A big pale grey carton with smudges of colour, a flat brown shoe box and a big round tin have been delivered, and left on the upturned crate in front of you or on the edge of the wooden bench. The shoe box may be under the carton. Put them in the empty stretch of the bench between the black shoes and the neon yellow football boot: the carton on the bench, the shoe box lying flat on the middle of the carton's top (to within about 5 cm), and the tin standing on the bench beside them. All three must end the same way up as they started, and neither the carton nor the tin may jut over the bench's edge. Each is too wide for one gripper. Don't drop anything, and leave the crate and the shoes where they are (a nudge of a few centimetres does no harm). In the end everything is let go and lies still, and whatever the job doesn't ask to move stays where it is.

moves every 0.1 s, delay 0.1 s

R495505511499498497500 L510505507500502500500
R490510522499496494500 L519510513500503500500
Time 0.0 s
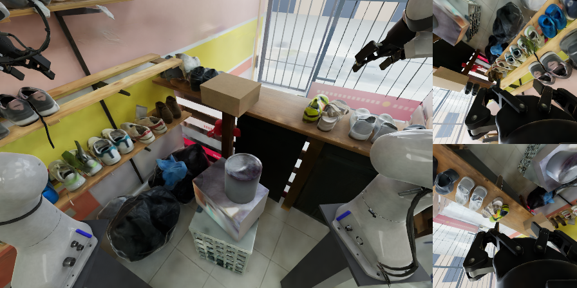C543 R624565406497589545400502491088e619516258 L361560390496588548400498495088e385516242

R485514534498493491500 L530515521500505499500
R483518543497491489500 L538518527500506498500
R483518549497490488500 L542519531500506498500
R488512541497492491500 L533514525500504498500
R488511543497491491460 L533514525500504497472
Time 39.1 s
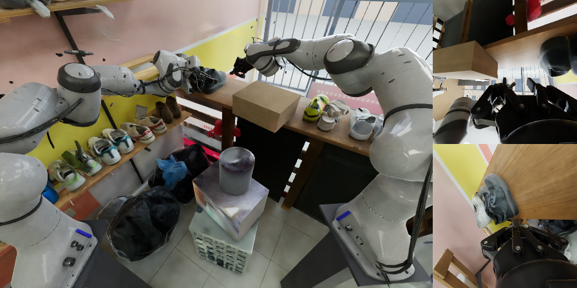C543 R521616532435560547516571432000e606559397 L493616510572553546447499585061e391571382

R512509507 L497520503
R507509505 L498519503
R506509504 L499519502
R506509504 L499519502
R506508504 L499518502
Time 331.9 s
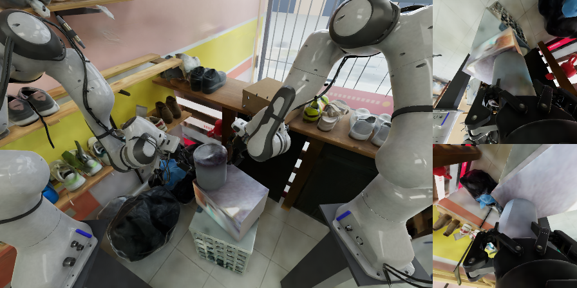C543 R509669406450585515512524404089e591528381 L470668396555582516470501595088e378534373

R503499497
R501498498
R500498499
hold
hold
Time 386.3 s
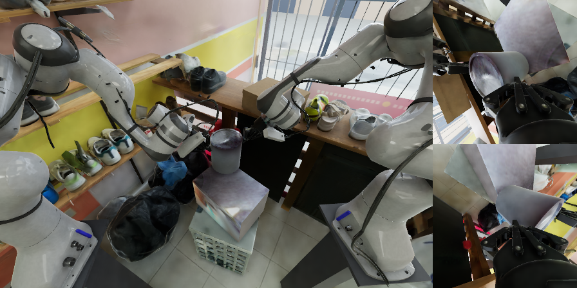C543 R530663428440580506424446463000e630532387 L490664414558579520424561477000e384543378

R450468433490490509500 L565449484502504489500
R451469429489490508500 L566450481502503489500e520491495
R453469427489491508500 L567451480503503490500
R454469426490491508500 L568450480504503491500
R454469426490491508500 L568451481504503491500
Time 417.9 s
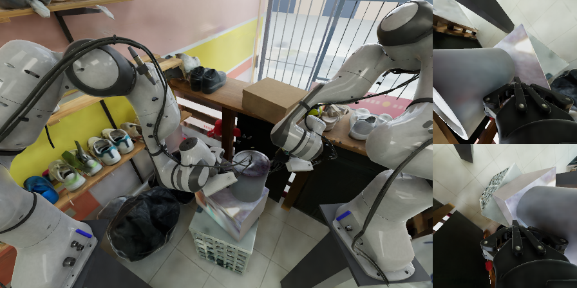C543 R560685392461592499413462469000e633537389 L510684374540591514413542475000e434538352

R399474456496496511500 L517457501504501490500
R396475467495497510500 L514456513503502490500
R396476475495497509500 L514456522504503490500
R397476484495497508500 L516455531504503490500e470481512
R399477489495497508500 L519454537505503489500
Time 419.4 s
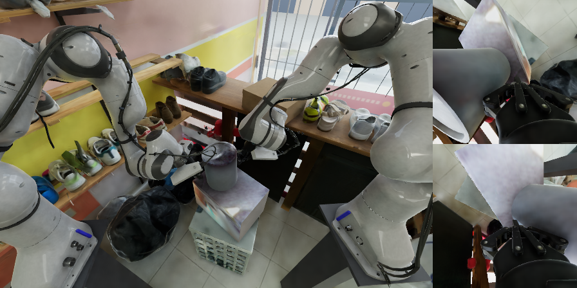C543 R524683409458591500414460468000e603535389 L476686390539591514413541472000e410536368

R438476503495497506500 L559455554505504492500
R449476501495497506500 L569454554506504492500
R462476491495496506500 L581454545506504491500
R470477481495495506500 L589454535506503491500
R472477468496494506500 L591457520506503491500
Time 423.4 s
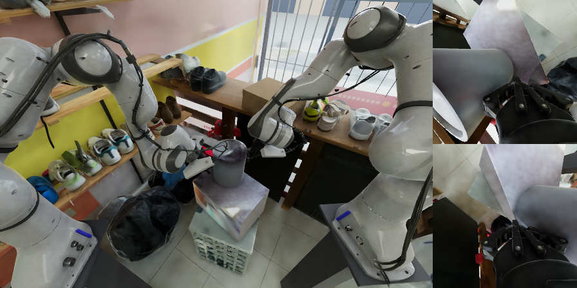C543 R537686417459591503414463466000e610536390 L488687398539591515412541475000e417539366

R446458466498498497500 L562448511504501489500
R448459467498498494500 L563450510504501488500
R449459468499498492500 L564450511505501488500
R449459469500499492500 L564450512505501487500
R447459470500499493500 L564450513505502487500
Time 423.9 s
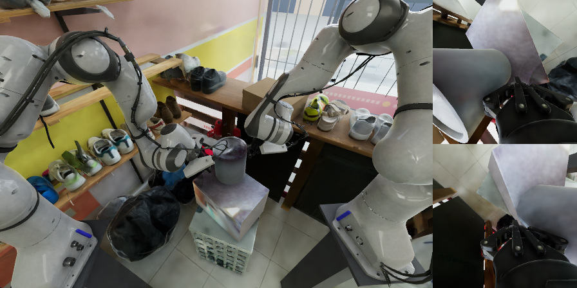C543 R541681418471595508409475466000e598526382 L489685398539591515413542474000e416538366

R444461470499499496500 L564450513505502487500
R442464470499499499500 L564451514506502487500
R440469470498499502500 L564451515506502487500
R438473470497499504500 L564451516506502487500
R437477471496499506500 L564451517506502487500
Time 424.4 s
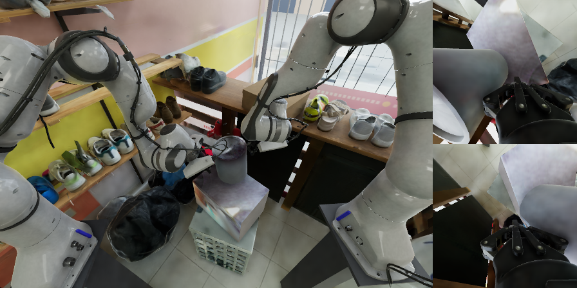C543 R543676418484598512407489465000e583519369 L489685397540591514413542474000e416537366

R435478473496499507500 L563450519506502488500
R432481475495499509500 L561450521506502488500
R429484477494498510500 L559451523506502489500
R425487480493498513500 L557451526506502489500
R421491483493498515500 L554452529506502490500
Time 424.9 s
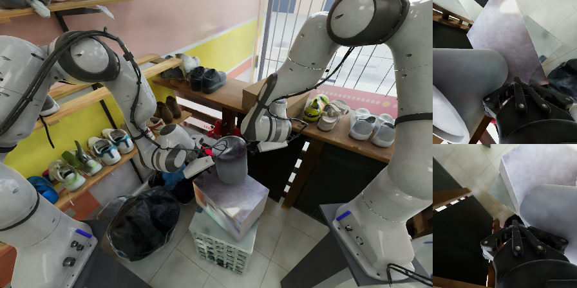C543 R543676418484598512407489466000e582519368 L489685397540591514413542473000e416538366

R418494486493497516500 L551452533505502491500
R416496489493497516500 L549453535505503491500
R416495491494497515500 L548453538505503492500
R416494492494497514500 L548452539506503492500
R418490492495497513500 L548452539506503491500
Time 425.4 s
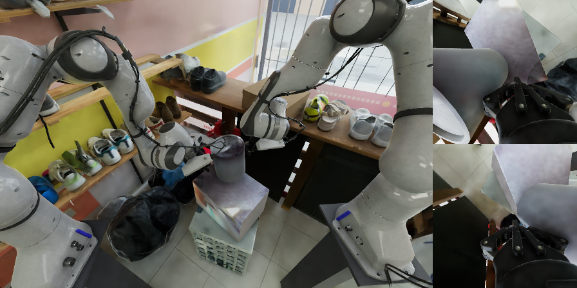C543 R539679421476597509408480468000e589522376 L486686400539591514413541472000e414538367

R419488491495496511500 L549451539506504491500
R421485490495496510500 L550451537506504491500
R422483489495496509500 L550451536505504491500
R424483487495495508500 L552451534505504491500
R426483485495495507500 L553452533505504491500
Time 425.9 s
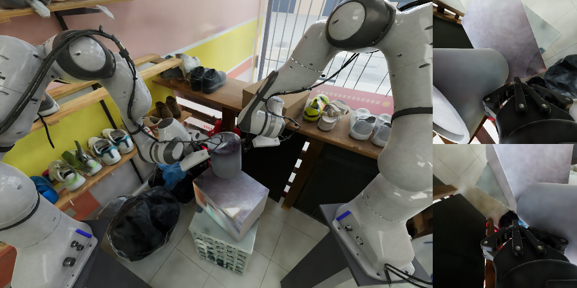C543 R535680428472596509408476469000e589526379 L482686407538592514413540472000e411538369

R428484482495496507500 L554452530506504490500
R429485480495496507500 L555453528506504490500
R430489477495497507500 L556457525506504490500
R431492475495497507500 L558460523505504490500
R433496474495497506500 L560464522505503490500
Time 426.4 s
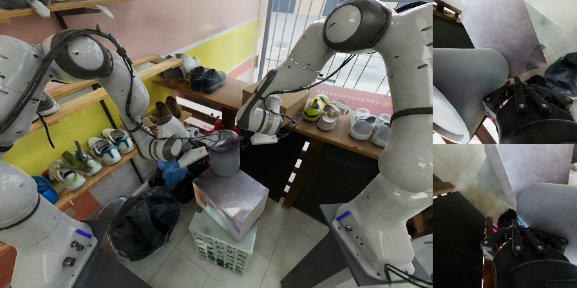C543 R533680431471595509409475468000e588527379 L481685410538592514413540472000e409538370

R433497473495497506500 L561468521505503490500
R433497473495497507500 L561470521505503490500
R433496473495497507500 L560472521505503490500
R438496474496497506500 L555475519505503491500
R442496476496497506500 L551477517504503492500
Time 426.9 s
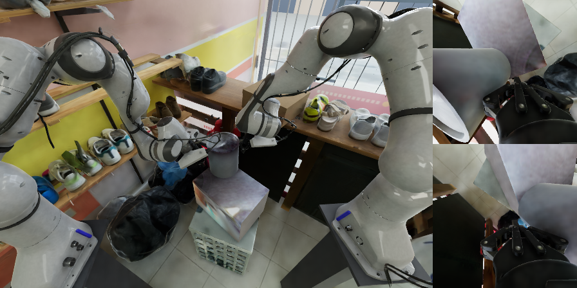C543 R533685430472596507408475468000e588531381 L480688410537592513412540472000e409540370

R466501484497498503500 L530489511502502495500
R489507494499500500500 L508500505500502499500
R488503496 L508498505
R486499498 L508497504
R484497499 L507496505
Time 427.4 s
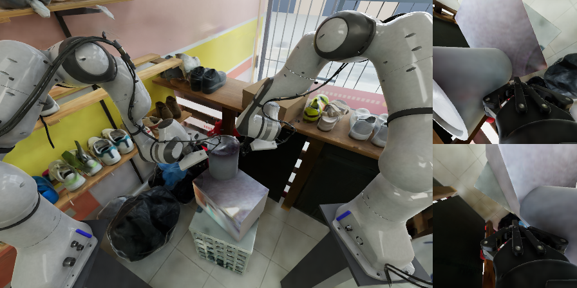C543 R534689428473596505408476468000e587533383 L481690409537592512412539473000e409542371

R484496499 L506495505
R483496499 L506495505
R483496499 L506495505
R483496499 L506495505
R483496499 L506495505
R483496499 L506495505
R483496499 L506495505
R483496499 L506495505
R483496499 L505495505
R483496499 L505495505
R498496503 L494495501
R512496508 L482495497
R514496508 L481495497
R518474509 L474473493
R523452509 L470452489
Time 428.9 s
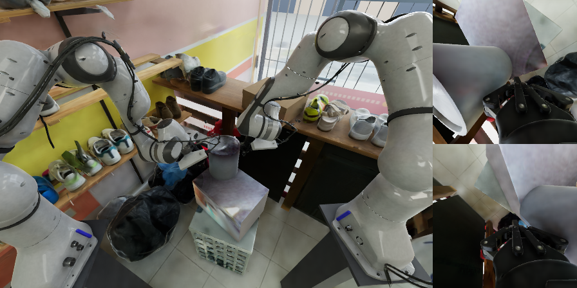C543 R535689429472596505409475468000e589532383 L480690410538591513413540473000e408541371

R520441507500498501500 L471447492501503499500
R517436503499496502500 L470449495504504499500
R517428502499493503500 L469453502508506499500
R518423503500491504500 L470456508512508499500
R523419507501491504500 L475457514515509499500
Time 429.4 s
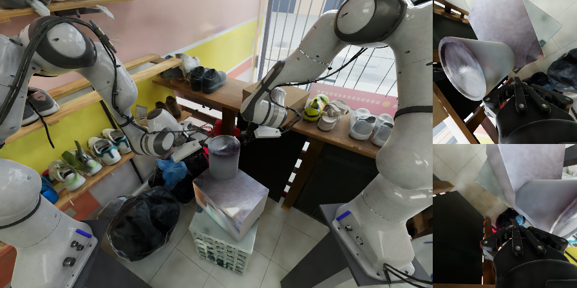C543 R535674434468595506410472466000e594523378 L476676414542589517414545475000e400532370

R526417510501491504500 L480457517516509500500
R529426510502492502500 L487462516514509501500
R529436510502493501500 L493467513512509502500
R528445508502494501500 L496471512511508502500
R524462503501496500500 L494479507508506502500
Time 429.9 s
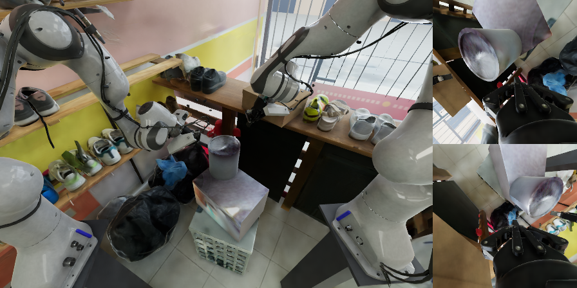C543 R539645441461592506416467456000e604507365 L475662424547582531415552492000e396527367

R525465505501496500500 L498482508508506503500
R527465509502496500500 L502484510509507504500
R528460513502496500500 L507483514510508504500
R525466511502497500500 L503487511508506504500
R526465515502497500500 L504488512508506504540
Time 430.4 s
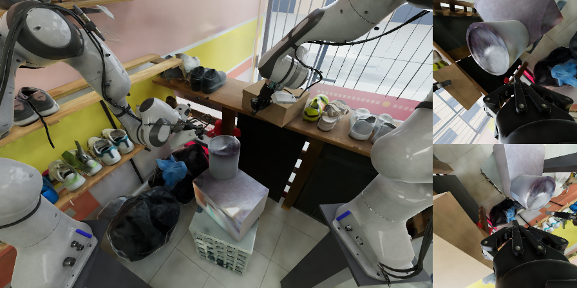C543 R544632446459591507418467452000e608502359 L480655429550579537415552503000e398525366

R527465518502496501500 L505488513509506505540
R530463522502496501500 L508488516510507505540
R527470518502497500500 L504491512508506505540
R529471521502497500500 L505493512508506505540
R531472522502497500500 L507494514509506505540
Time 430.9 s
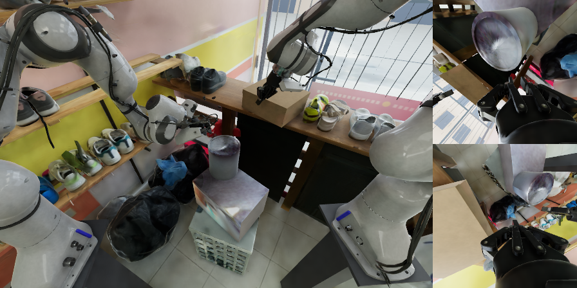C543 R549622453458590509420468449000e610500355 L487651433551575541415551513029e403526365

R534470527503496500500 L510494516510506505540
R531475522502497500500 L506497513508505504540
R533477523502497500500 L508499513508505505532
R534478525502497500500 L509501515509505505523
R537476529503497500500 L513500518510505505514
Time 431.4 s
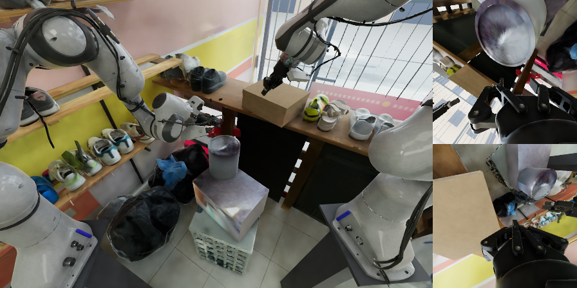C543 R557613462456589512422469445000e613499355 L495646437553572545415547525079e408527363

R532481524502497500500 L508502515508504505505
R533484526502497500500 L509502515508504505500
R534488529502496501500 L510502516508505505500
R538488534502496501500 L513501519509505506500
R533491529501497501500 L508503516507504505500
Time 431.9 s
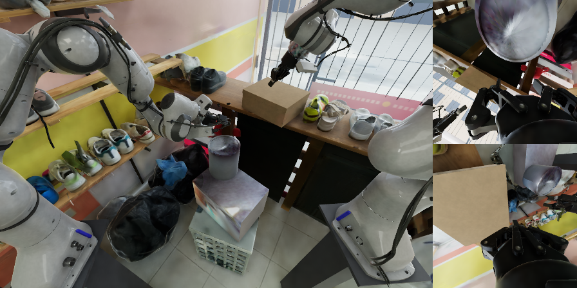C543 R566606472455588515424471441000e616500356 L504644441555568549416542536088e415530362

R534493531501497501500 L509503516507504505500
R535495532502496501500 L511504517508504506500
R538495536502496501500 L514503519509505506500
R533496529502496501500 L509504516507504506500
R534499531501496501500 L510504517507504506500
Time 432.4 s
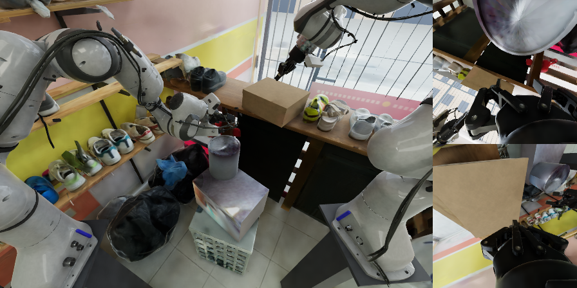C543 R576604483453587517426472438000e620504362 L513642445556565551418535546088e421534361

R535501532502496501500 L511504519507504507500
R538502537502495501500 L514504521508505507500
R533501530501496501500 L509505518506503506500
R534505531501496501500e510522524 L510506518505503506500
R535507532501495501500e510525527 L511506519506504507500
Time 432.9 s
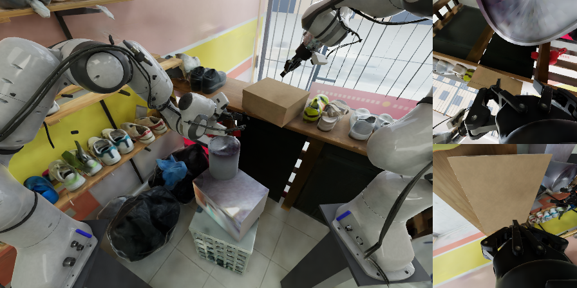C543 R586604493451585518429473435000e624509369 L522640448558561554421528554088e426538360

R538509536502494502500 L514505521507505508500
R530507530501495501500 L509506519505503507500
R530512531501495502500 L510506519505503507500
R530515531501495502500 L512506521506504507500
R535519534501494503500 L515505523507504507500
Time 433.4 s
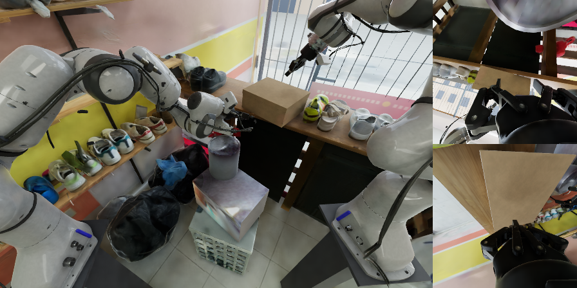C543 R594608502449584517432473432000e627517377 L531639450559559555423521561088e431543358

R531515528501495502500 L509506521505503506500
R530521527501494502500 L510506521505503506500
R528526526501494502500 L511505522505503507500
R526529526501493503500 L513504524506504507500
R524525522501494502500 L509505521505503507500
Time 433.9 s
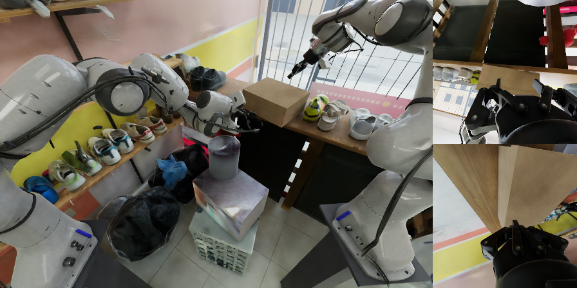C543 R602615511445582515437471428000e632529385 L540637454561557556427513567088e435549357

R519525518500495502500 L507506521504502506500
R515522513500495502500 L503507520504502506500
R511519509500495502500 L501507520503501506500
R510516507501495502500 L499507520503501505500
R508513506501496501500 L496507519502501505500
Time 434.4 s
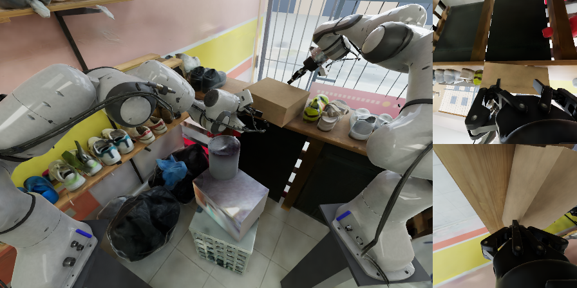C543 R606626516441580512442468425000e634544392 L548635456562555556430506571088e438555356

R508509505501496501500 L494508518501500505500
R508507504500496500500 L492509518501500505500
R508506503500496500500 L492508517501500505500
R508506503500497500500 L492508516501500505500
R507506503501497500500 L491509516501500505500
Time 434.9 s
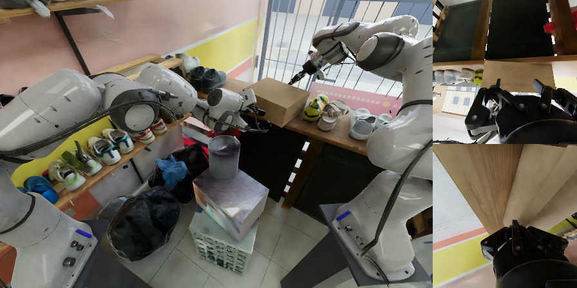C543 R606632518438578511445467423000e634551394 L552634458562554557431503572088e440559355

R507504502501497500500 L489509516500500505500
R507501501 L487510515500499505500
R507499500 L485510515499499504500
R508497500 L484510514499499504500
R508496499 L483511514499499504500
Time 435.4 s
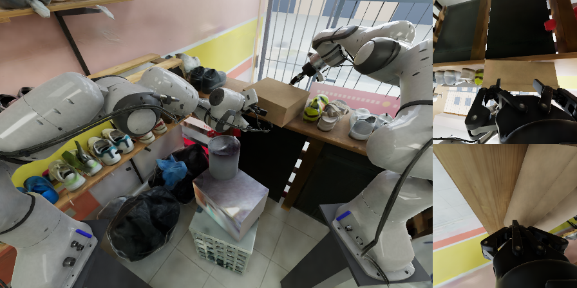C543 R606634518437577510446467422000e634554395 L554633458562554557432502573088e440561355

R507497499 L483511514499499504500
R506499499 L485508513499499503500
R505501499 L489505510
R504502499 L495502504
R502502499
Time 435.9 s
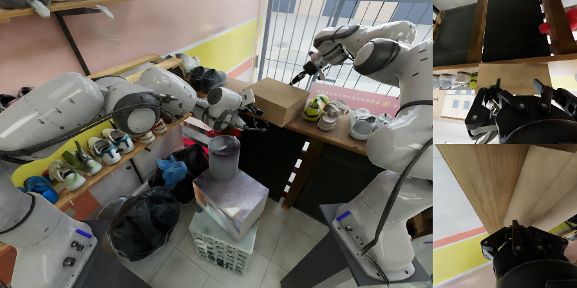C543 R607633518438578510447468421000e635555395 L549636462560556558431499572088e439562357

L502500497
L502500497
hold
hold
hold
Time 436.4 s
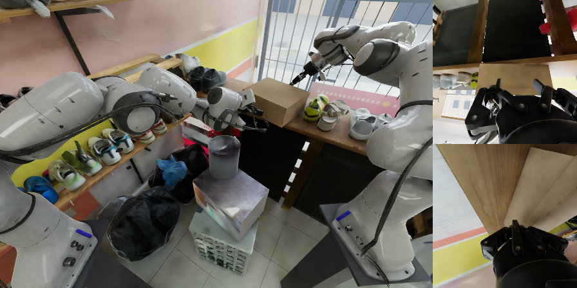C543 R608633518438578510447468421000e635555395 L550636461560556557431500573088e439562357

hold
hold
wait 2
R491504491495499499500 L501500500
R482510483491497498500 L502501502
R478510479491497498500 L504502503
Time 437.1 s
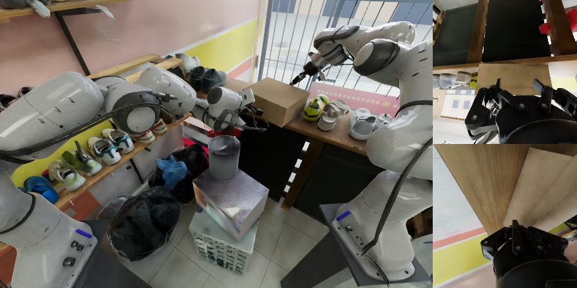C543 R607634517438578507449466421000e635555395 L550636462560556557431500572088e439562357

R478508481493499498500 L505503505
R477505479495500498500 L507504507
R477503475495501498500 L509504508500500500500
R480501476495501498500 L508503508
R481499476496502499500 L508503509
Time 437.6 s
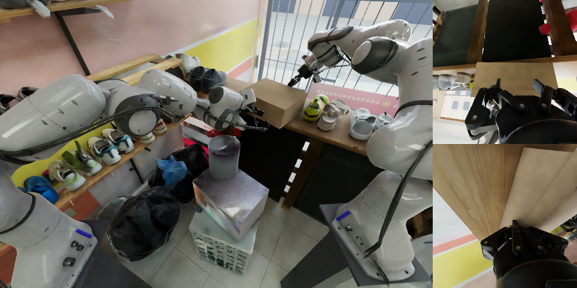C543 R599637511438579500451462421000e632553395 L551637463559557557431500572088e439564357

R483498478496502499500 L508503508
R484499480497502500500 L508503508
R484498481497503500500 L508503507
R484498484498503501500 L507502506
R484497485498503501500 L507502506500500500500
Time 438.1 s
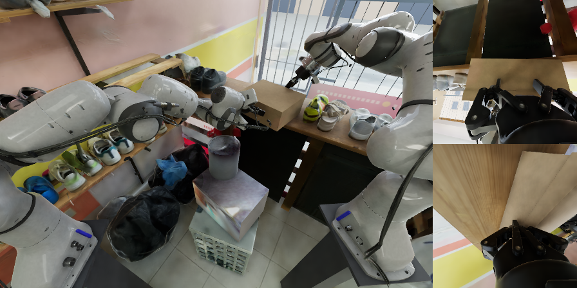C543 R596637506440580498452461422000e631546393 L553638465559557556431500572088e439569357

R484497486498503501500 L507501506
R484497486498502501500 L507501506
R485497487498502501500 L506501506
R487497490498503501500 L505501504
R488497491498503501500 L504501503
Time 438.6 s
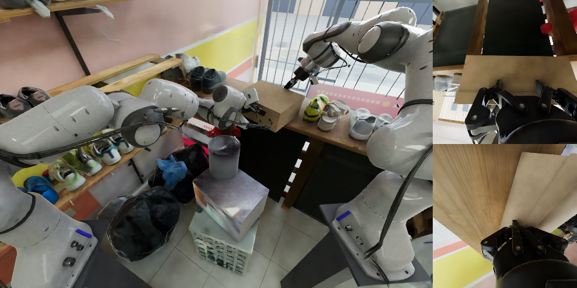C543 R593637504440580497451461422000e631543392 L554639466559558556431500572088e439573357

R488497491498502502500 L504500502
R488497490498502502500 L503500502
R488497490498502502500 L503500502
R488497490497502502500 L503500501
R488498490497501502500 L502500501
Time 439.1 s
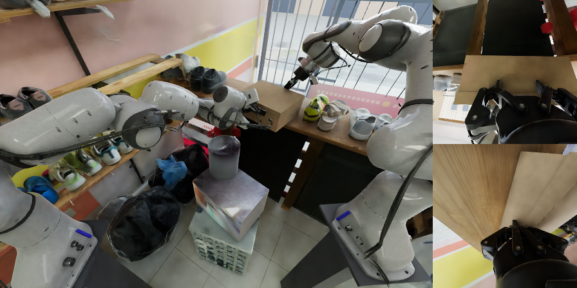C543 R593637504441580499450462423000e631542392 L554639467559558556431500572088e439575357

R488498490497500502500 L502500501
R488498490497500502500 L502500501
R488498490497500502500 L502500501
R488498490497500502500
R489498490498500502500
R488498490498499502500
R488498490497499502500
R488498490497499503500
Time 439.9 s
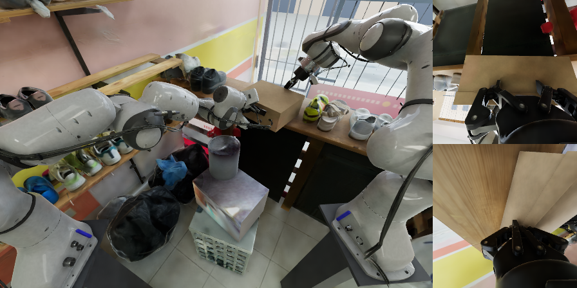C543 R593637504441581499449462423000e631541392 L555639467559558556431500572088e439576357

R488498490497499503500
R482497486495497504500 L503492501502500499500
R475495482493496506500 L505484502502500498500
R469486477491494506500 L505473501
R463477472490492507500 L504462499501498498500
R459465466489491505500 L499449491500496500500
R456456460488490503500 L494437483498495501500
R450447448488490501500 L487423472497493502500
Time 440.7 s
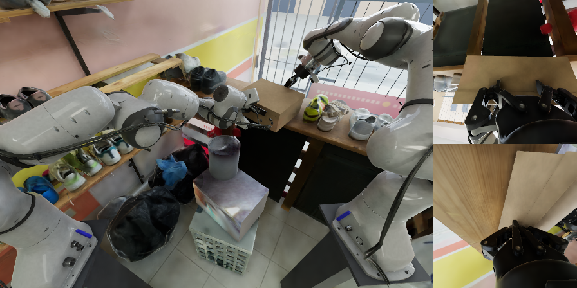C543 R592632503440580496451459423000e630539391 L554638466558559556430500572088e440571356

R446442437487489499500 L481414463496492502500
R441442422486489497500 L475410451495492503500
R438444409485490496500 L470409442495493502500
R438450398485491495500 L469413435496494501500
R439456389485492495500 L468417431497495501500
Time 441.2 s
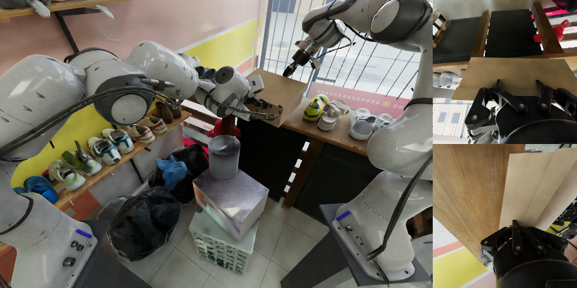C543 R585614494444582490454458422000e627527385 L550623454549567555426499567088e442544347

R443466381485493494500 L471427428498496500500
R448474376485494494500 L474434427498497499500
R455485372486496494500 L480445427499498498500
R460494371486497494500 L485454429500499497500
R466505373487500494500 L491466432501500497500
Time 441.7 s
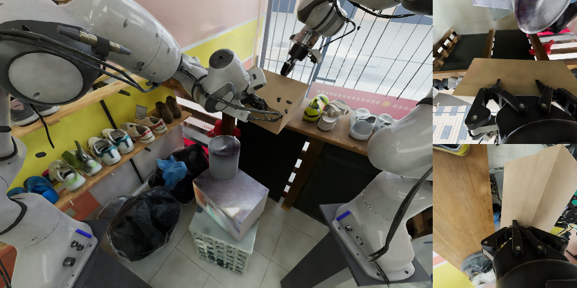C543 R573601463453585479453455424000e620506365 L539609422540577549424498565088e435516323

R470513376488501495500 L496475436501501497500
R474522380489503495500 L501484441501502496500
R478527383489503495500 L505490446502502496500
R481533387489504495500 L509496451502503495500
R483536390489504494500 L512500454502504495500
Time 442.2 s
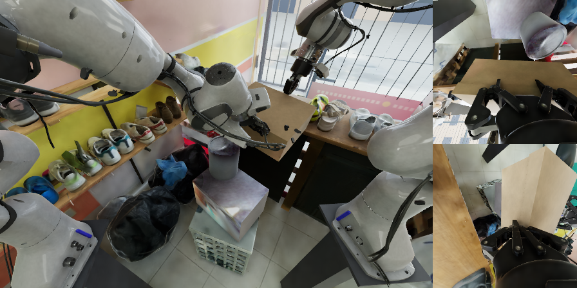C543 R571609430459587472447452430000e615495344 L535615389536583543426498567088e430508307

R485540394489505494500 L514504459502505494500
R486542398490505495500 L516507463503506493500
R486546403490506495500 L518513467503506492500
R486548406490506495500 L520519469503507492500
R483553411489506496500 L519526473502507492500
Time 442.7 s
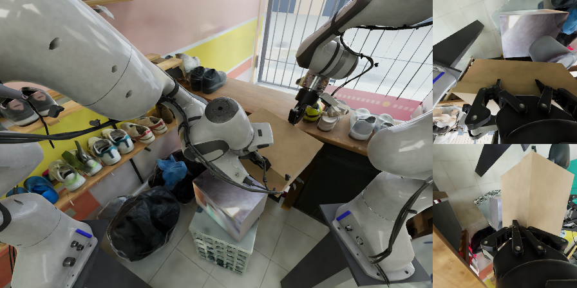C543 R574627399463587468437451440000e611492332 L533630362535587535433497574088e432509299

R479556415488506496500 L518531476502507492500
R471559425488506497500 L513534484502507491500
R462562435488506497500 L508537492501507491500
R450561452488506498500 L500535506501507491500
R441560464488506499500 L494533516501507492500
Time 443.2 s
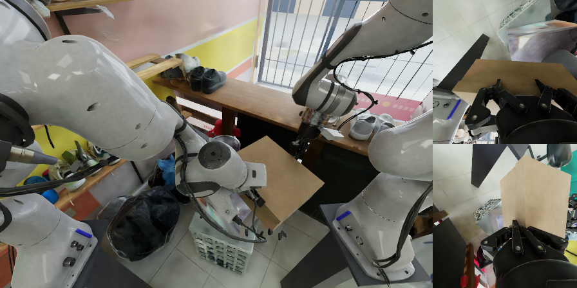C543 R575649376467588466427453451000e609493336 L529653344536589528442498581088e439516297

R434553479489506501500 L490525529501507492500
R430547488489506502500 L489519536501507492500
R430540495489505503500e479544569 L492510541501506491500
R431534499490505503500e477542558 L495504543501505491500
R436531499491504503500 L502500541501505491500
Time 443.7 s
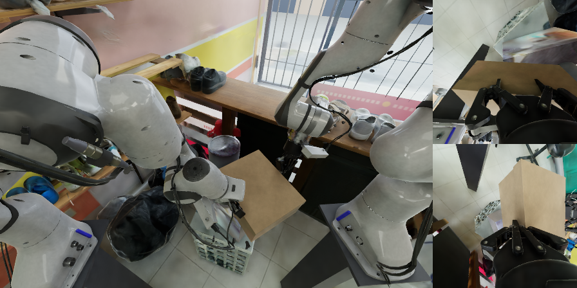C543 R565667373468588465420455460000e607503360 L516673346535591522450498587088e447525306

R441529497491503503500 L508498539502504491500
R449527493492501504500 L517495533502503490500
R456526489493500504500 L525494529502501489500e505515521
R461523487494499505500 L531493524502500488500
R464521486494499505500 L532493522502499489500
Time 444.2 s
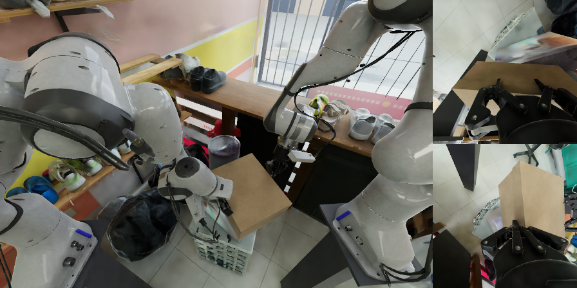C543 R558676376467587464418455465000e604512371 L508682352534592519454498589088e450531315

R465517485494498505500 L529494519502499490500
R465514484494497505500 L525497516502499492500
R471510486496497505500 L518499511501499494500
R476508489497497504500 L510500505501499495500
R482507492498497503500 L504501501500499497500
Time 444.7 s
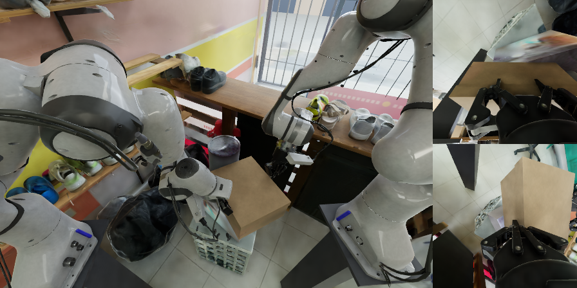C543 R559682379468588466416456467000e603517376 L508685354535591519455499589088e451535317

R488507496499498502500 L498503497499499498500e500503504
R488507495498498502500 L498501498
R487507495498498502500
R487507495498498502500 L499497502
R487507495498498502500 L498496503
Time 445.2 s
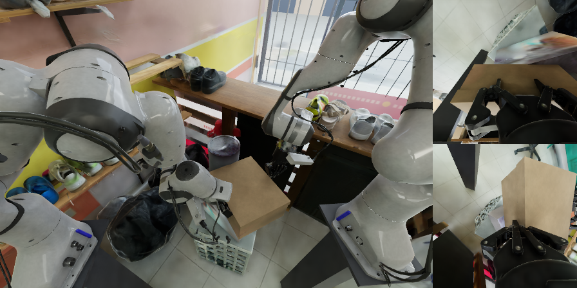C543 R559682379468588466416456467000e603517377 L508687352535592519455499589088e452536317

R487507496499498502500 L498496504
R487506496499498502500 L498496503
R487506496499498502500 L498496503
R487506496499498502500 L498496502
R487506496499498502500 L499497501
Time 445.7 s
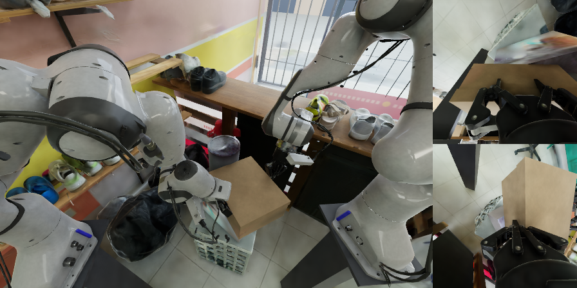C543 R559682378468588466416456467000e603518377 L508687353537591519454500589088e452536318

R487505497499498502500 L499497501
R487505497 L499498500
R488504497 L499498500
R488504497 L499498500
R488504497 L499498500
R488504497 L499498500
R488504497 L499498499
R488504497 L499498500
R488504498
R488504498
